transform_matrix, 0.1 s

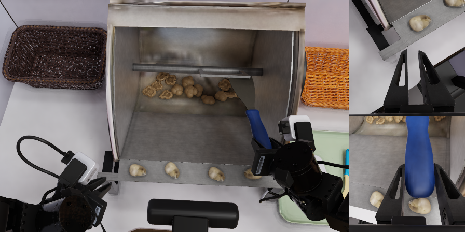R 238 -146 249, 75 28 -60, 19 -96 -21, 31. L 131 171 229, 59 -39 -71, -49 -87 8, 13. Camera -13 20 874, 43 3 -90, 7 -100 0
right matrix: 0.634 0.186 0.750 0.238 -0.049 -0.959 0.279 -0.146 0.772 -0.214 -0.599 0.249; gripper: 0.031
left matrix: 0.646 -0.489 0.586 0.131 -0.300 -0.869 -0.394 0.171 0.702 0.078 -0.708 0.229; gripper: 0.013

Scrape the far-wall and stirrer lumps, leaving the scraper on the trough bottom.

right matrix: 0.636 0.192 0.747 0.236 -0.037 -0.960 0.278 -0.144 0.771 -0.204 -0.604 0.236; gripper: 0.000
left matrix: 0.646 -0.488 0.587 0.132 -0.299 -0.869 -0.394 0.171 0.702 0.079 -0.707 0.229; gripper: 0.012
